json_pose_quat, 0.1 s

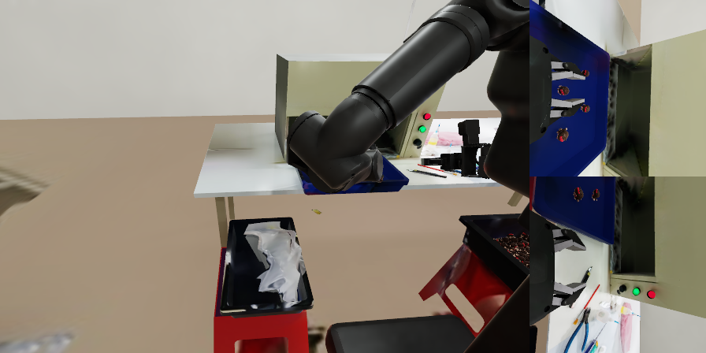R 346 -97 90, 89 4 -45, 5 -100 1, 65. L 363 243 91, 89 1 -45, 2 -100 1, 40. Camera -414 577 495, 86 -6 -51, -7 -100 0
{"right": {"position": [0.346, -0.097, 0.090], "rotation": [0.009, -0.852, -0.024, -0.523], "gripper": 0.065}, "left": {"position": [0.363, 0.243, 0.091], "rotation": [0.000, -0.852, -0.013, -0.524], "gripper": 0.040}}

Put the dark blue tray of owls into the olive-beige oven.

{"right": {"position": [0.343, -0.083, 0.085], "rotation": [0.007, -0.850, -0.016, -0.527], "gripper": 0.056}, "left": {"position": [0.357, 0.268, 0.088], "rotation": [0.002, -0.847, -0.011, -0.531], "gripper": 0.042}}
